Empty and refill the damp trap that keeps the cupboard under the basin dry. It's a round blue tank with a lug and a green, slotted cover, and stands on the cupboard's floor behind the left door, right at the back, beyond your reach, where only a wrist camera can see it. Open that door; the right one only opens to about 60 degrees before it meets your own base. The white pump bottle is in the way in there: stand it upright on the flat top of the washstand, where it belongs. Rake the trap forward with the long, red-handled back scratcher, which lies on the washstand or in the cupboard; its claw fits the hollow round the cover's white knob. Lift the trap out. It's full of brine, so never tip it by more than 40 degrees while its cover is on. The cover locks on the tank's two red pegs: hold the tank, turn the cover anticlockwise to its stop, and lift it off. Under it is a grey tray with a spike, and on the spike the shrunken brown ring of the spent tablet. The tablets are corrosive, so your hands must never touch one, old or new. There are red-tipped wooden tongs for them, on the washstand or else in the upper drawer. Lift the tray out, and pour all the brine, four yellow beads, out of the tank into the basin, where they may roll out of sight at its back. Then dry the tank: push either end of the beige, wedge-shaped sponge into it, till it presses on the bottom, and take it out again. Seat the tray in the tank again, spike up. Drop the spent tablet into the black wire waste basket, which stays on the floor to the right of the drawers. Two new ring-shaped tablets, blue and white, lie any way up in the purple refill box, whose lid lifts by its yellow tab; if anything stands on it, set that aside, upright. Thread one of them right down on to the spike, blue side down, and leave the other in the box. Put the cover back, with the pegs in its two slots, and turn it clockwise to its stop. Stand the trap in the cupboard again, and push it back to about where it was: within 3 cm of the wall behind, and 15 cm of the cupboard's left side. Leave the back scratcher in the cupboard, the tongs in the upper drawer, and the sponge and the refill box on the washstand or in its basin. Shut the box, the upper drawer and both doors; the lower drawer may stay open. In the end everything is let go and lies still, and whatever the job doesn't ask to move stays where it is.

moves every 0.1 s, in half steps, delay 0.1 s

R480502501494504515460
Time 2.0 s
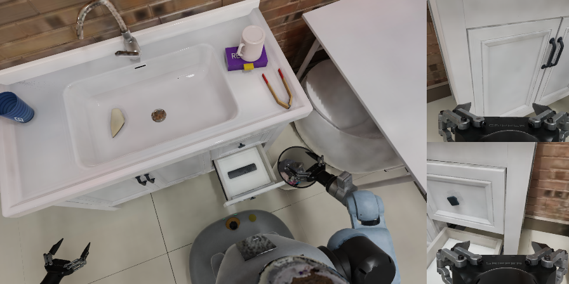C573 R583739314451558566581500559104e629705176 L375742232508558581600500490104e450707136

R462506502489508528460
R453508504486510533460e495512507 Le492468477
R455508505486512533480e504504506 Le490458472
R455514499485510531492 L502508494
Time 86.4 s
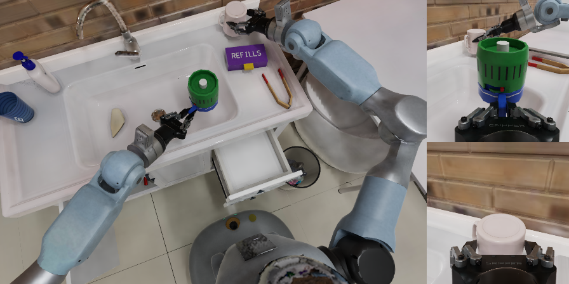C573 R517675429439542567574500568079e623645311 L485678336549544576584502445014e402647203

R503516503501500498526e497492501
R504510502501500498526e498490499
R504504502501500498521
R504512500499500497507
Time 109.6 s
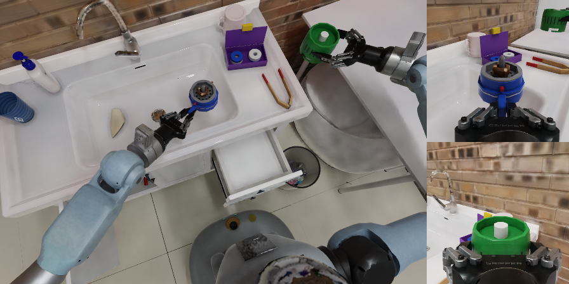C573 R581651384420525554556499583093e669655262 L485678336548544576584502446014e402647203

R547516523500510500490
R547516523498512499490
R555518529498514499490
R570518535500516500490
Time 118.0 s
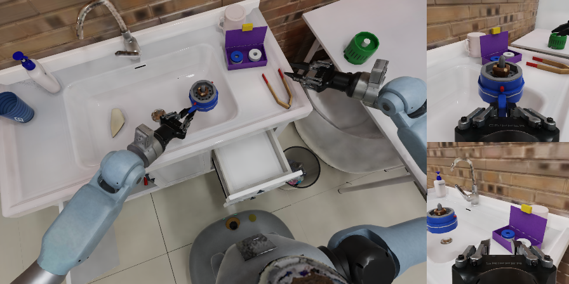C573 R556658363418532548550498586036e670656257 L485678336548544576584502445014e402647203

R427494468500488500500
R452494476500492500500
R453494478502492501500
R441492476501490503500
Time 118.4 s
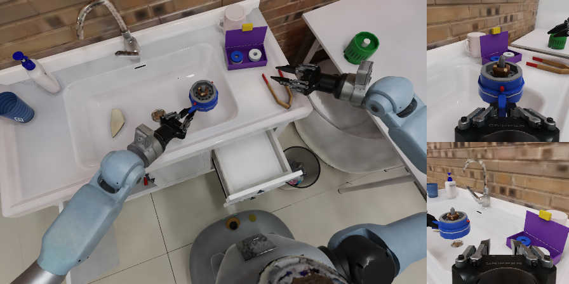C573 R545657359416531543545498589036e668654263 L485678336548544576584502445014e402647203

R429494469499488502500
R453498478500494500500
R453498477500494500500
R442494474500490500500
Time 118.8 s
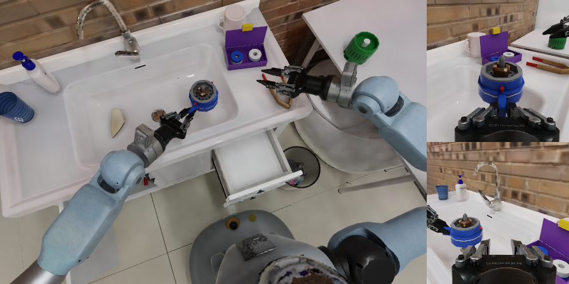C573 R534655355413530539540498592036e666651268 L485678336548544576584502445014e402647203

R427494466500488500500
R453496478500494500500
R453496477500492500500
R442494474502490501500
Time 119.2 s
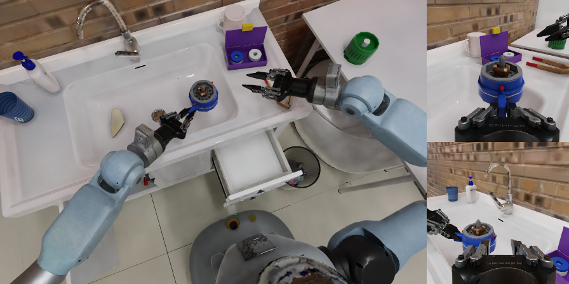C573 R523654350411531533534498594036e663648275 L485678336548544576584502445014e402647203

R431492472502490501500
R454494479499494502500
R452502485499494502500
R439508490500494500500
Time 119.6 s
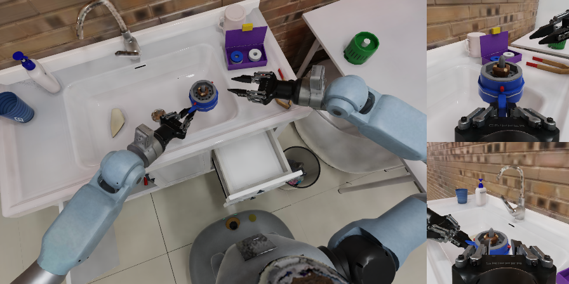C573 R512653346409530528529498596036e658644282 L485678336548544576584502445014e402647203

R427514488500492500500
R457510495
R461522506
R453526515
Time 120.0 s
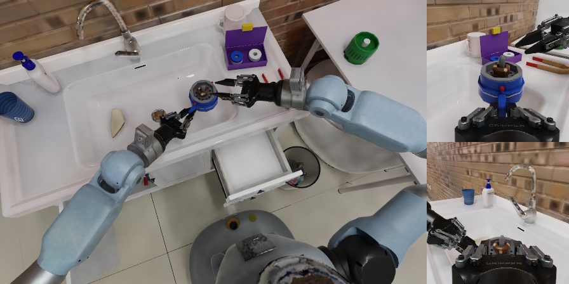C573 R500655344408529525525497597036e652641289 L485678336548544576584502445014e402647203

R465524507
R477514508
R476510512
R483508506500500500464
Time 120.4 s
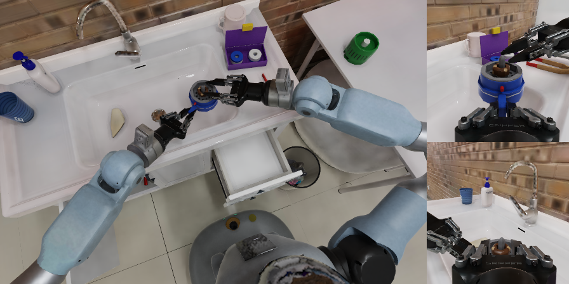C573 R493659346408529525525497597036e647640294 L485678336548544576584502445014e402647203

R497504503500502500464e495490502
R501500503500502500475
R499500497500500500488
R499500497500498500488
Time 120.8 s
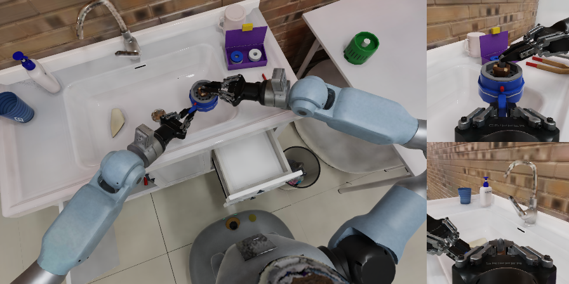C573 R492660347408529526526497596012e645639296 L485678336549544576584502445014e402647203

R499500497500498500488
R499480497
R499460497
R499444497
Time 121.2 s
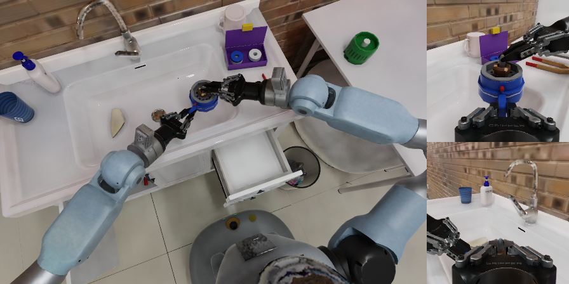C573 R492659346408530525526498597012e645638296 L485678336549544576584502445014e402647203

R498440499
R499464502
R499482502
hold
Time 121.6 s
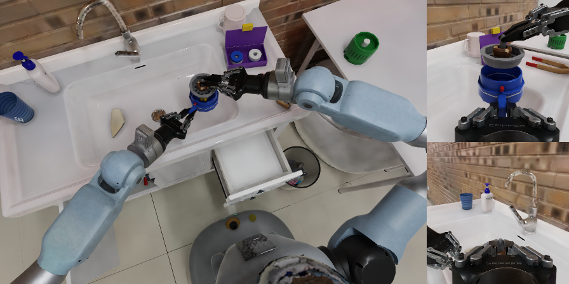C573 R492650346408530525525497597012e645636295 L485678336549544576584502445014e402647204

hold
L476512512504506510490
L451526525509514521490
L452526523506510517490
L451524525506510517490
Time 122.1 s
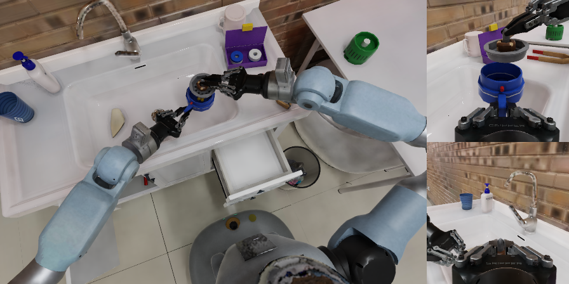C573 R492650346408529525525497597012e645636295 L480681339549545574580512440014e402647204

L450526527511516522490
L451524525508510516490
L453526524506508517490e504488512
L456526523507512520490e504486517
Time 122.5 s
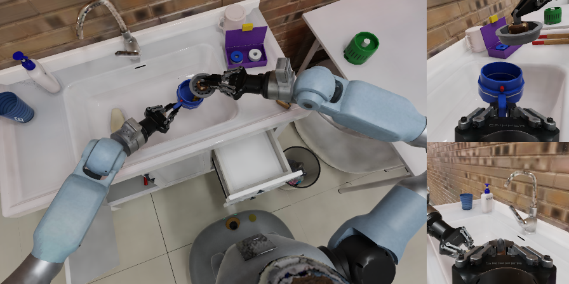C573 R492650346408529525525497597012e645636295 L471685344550547573571526435014e402646206

L453522524506510517490
L470514516503504508490
L478512511503504508490
L479514509503508510490
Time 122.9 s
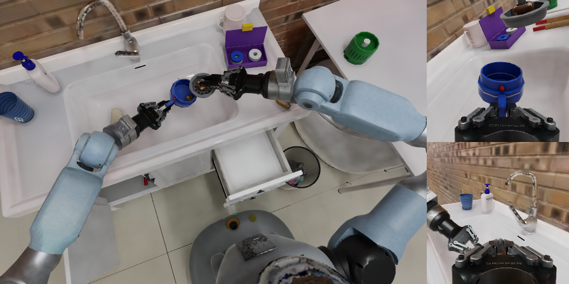C573 R492650346408529525525497597012e645636295 L464688347549549572564536432014e402645209

L478514511503506508490
L480510511503504508490
L484512507500504506490
L487510505500502504490
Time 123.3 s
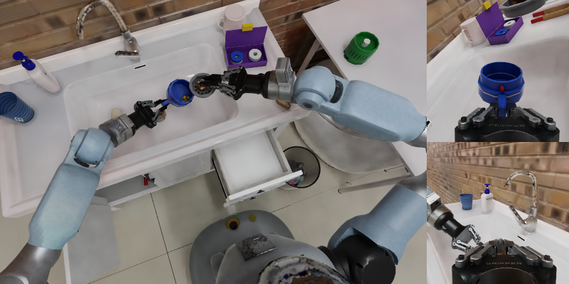C573 R492650346408529525525497597012e645636295 L460690349550550571558541430014e403644210

L486508507503502503490
L489508506502502505490
L490510504500502504490
L495506502
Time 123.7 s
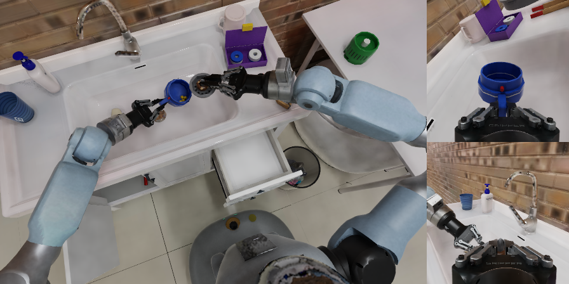C573 R492650346408529525525497597012e645636295 L458692351549551571556544430014e403644211

L495504502514514519490
L498504499526528537490
L501504498528532542490
L500500500530530543490
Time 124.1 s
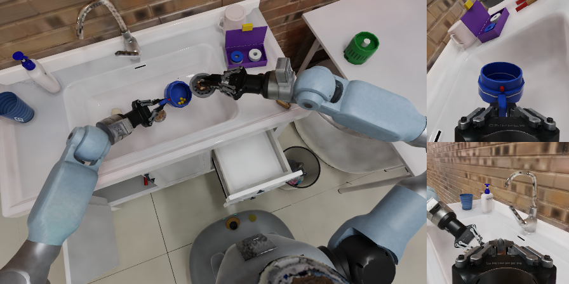C573 R492650346408529525525497597012e645636295 L458692351550550570536562430014e403644212

L499500502531530541490
L503500499531532541490
L503502499531532541490
L500500500531530541490
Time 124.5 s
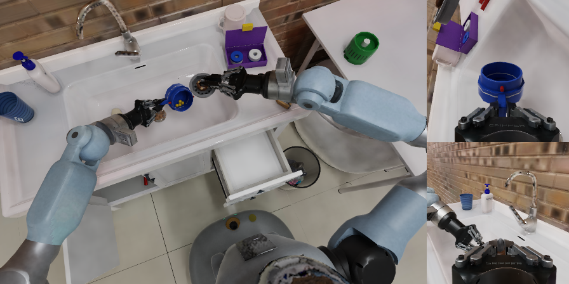C573 R492650346408529525525497597012e645636295 L458692351551550570498582443014e403642212

L500500500531530541490
L502498501531530541490
L502500501531532541490
L503500499529532540490
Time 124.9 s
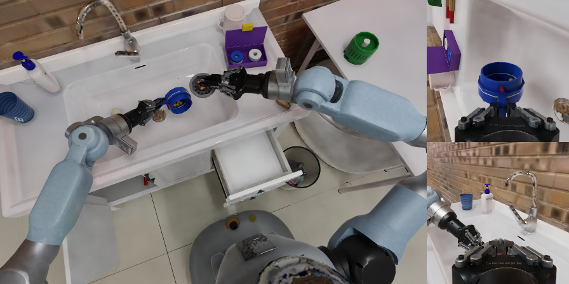C573 R492650346408529525525497597012e645636295 L458692351552549570460586469014e403642212

L500500500529530540490
L499498502531530541490
L502496501532530539490
L504498502532530539490
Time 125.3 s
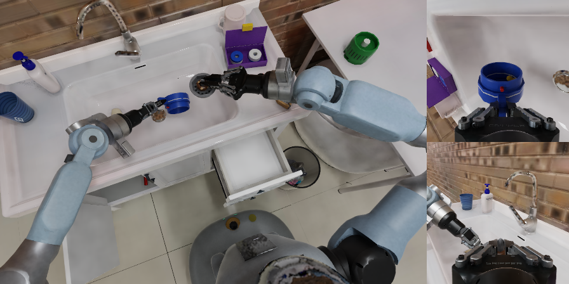C573 R492650346408529525525497597012e645636295 L458692351552550569431572500014e403642212

L503498499517518522490
L504496500505504504490e502488501
L502496501e502488501
hold
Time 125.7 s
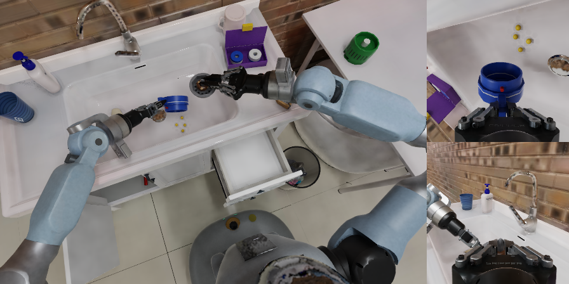C573 R492650346408529525525497597012e645636295 L458692350553550569422561515014e403642212

hold
L504498502
hold
hold
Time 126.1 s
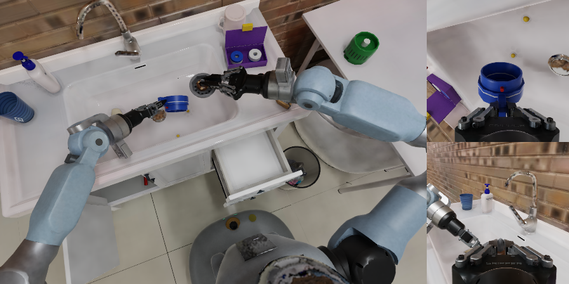C573 R492650346408529525525497597012e645636295 L458692350553550569422561515014e404641212

hold
hold
hold
hold
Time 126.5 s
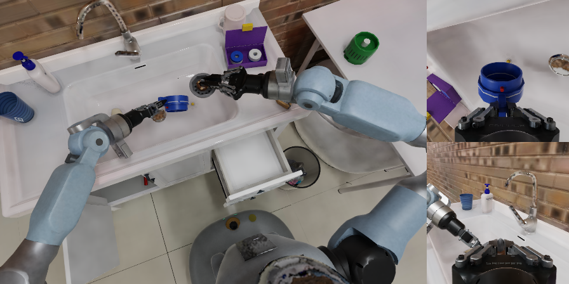C573 R492650346408529525525497597012e645636295 L458692350553550569423561515014e404641212

hold
hold
hold
hold
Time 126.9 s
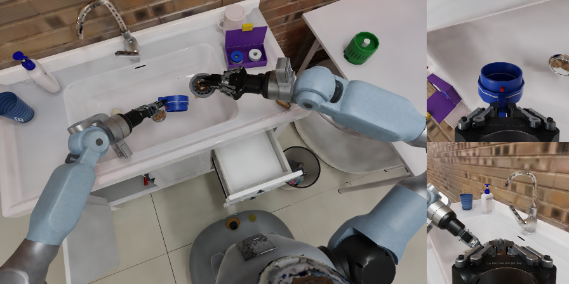C573 R492650346408529525525497597012e645636295 L458692350553550569423561515014e404641212

hold
hold
hold
hold
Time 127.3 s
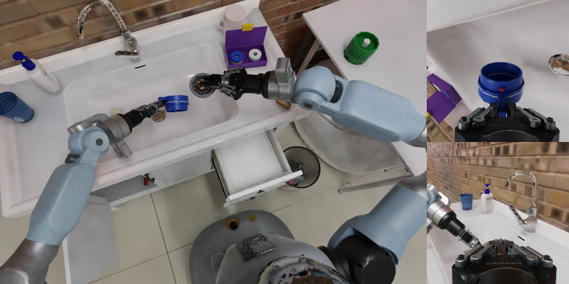C573 R492650346408529525525497597012e645636295 L458692350553550569423561515014e404641212

hold
hold
hold
hold
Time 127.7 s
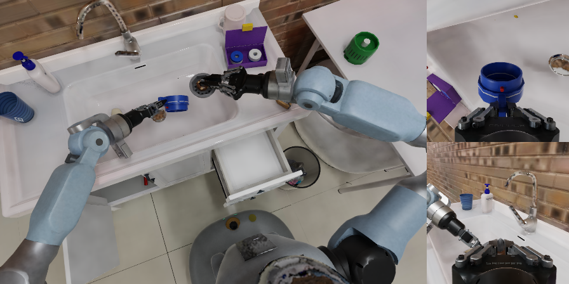C573 R492650346408529525525497597012e645636295 L458692350553550569423561515014e404641212

hold
hold
hold
hold
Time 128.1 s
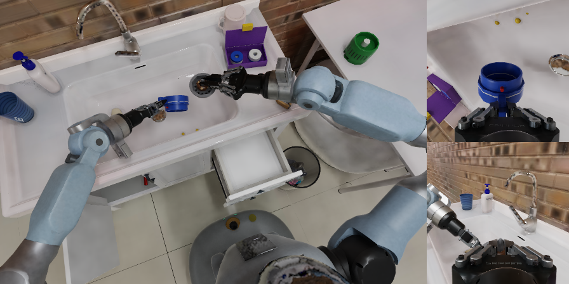C573 R492650346408529525525497597012e645636295 L458692350553550569423561515014e404641212

hold
hold
hold
hold
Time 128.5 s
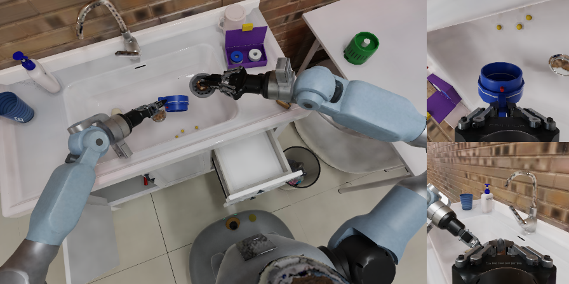C573 R492650346408529525525497597012e645636295 L458692350553550569423561515014e404641212

hold
hold
hold
hold
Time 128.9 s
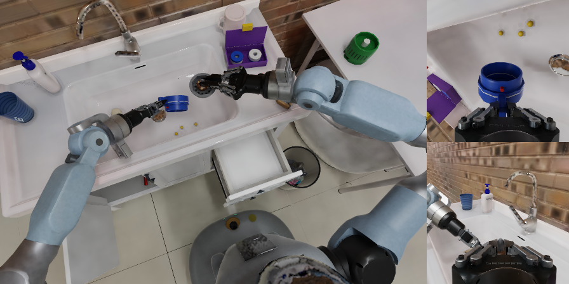C573 R492650346408529525525497597012e645636295 L458692350553550569423561515014e404641212

hold
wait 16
L500500500480482475490
L500500500461462447490
L496504500454456442490
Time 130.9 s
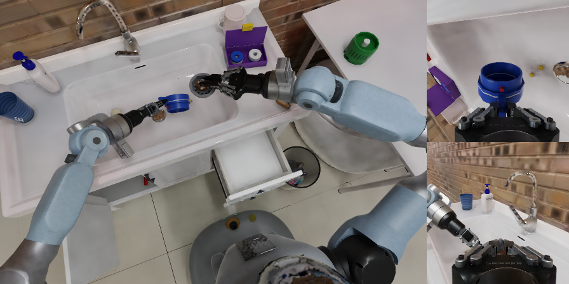C573 R492650346408529525525497597012e645636295 L459691350553549569432573501014e404641212

L495504502454454442490
L496504500454454442490
L496502498456456443490
L499502497455456441490
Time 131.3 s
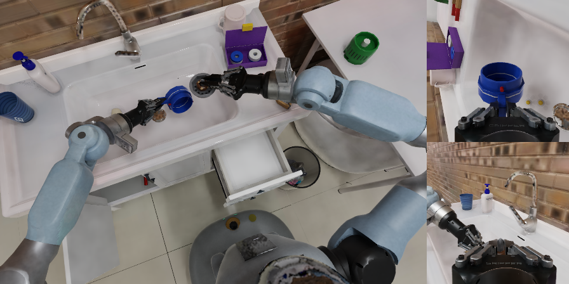C573 R492650346408529525525497597012e645636295 L458692351551549570477587456014e404641212

L499502497455456441490
L499502497455456441490
L500500500455456441490
L474494485473468461490
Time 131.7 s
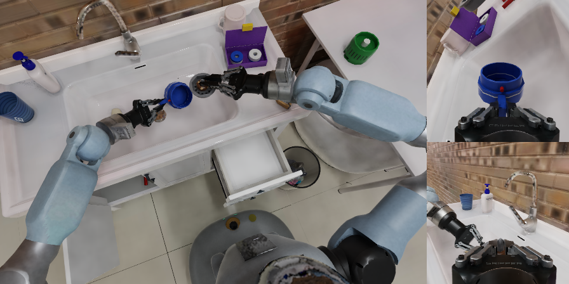C573 R492650346408529525525497597012e645636295 L457692351550550571533564431014e403642211

L447488472491480479490
L439486471497482486490
L443484470497482486490
L444480468496482483490
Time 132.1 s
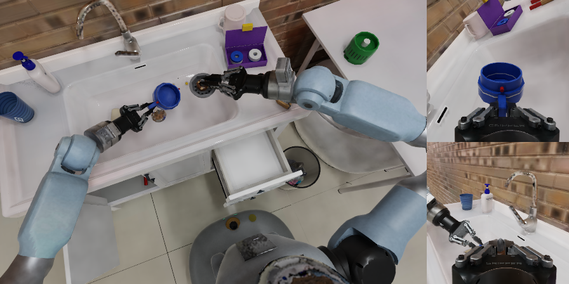C573 R492650346408529525525497597012e645636295 L447691346546549574554550433014e402644203

L443482470498484484490
L445482471497484486490
L441482469495482485490
L443480470497482486490
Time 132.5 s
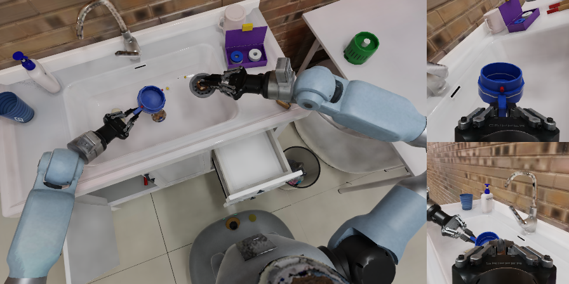C573 R492650346408529525525497597012e645636295 L436688340541547578568541439014e401646193

L443482470498482484490
L441482469498482484490
L441482469497484486490
L441480469497484486490
